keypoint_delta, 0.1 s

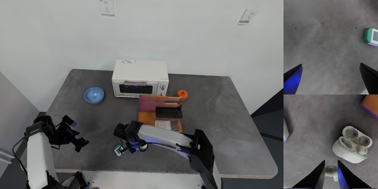R -2 754 261, 7 99 12, 84 -13 53, 15. L -274 677 274, 41 84 35, 80 -14 -59, 77. Camera 812, 2 77 64, 100 -3 0

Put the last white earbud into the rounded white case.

R501495505513499513506499496 L500500500503499497496501503
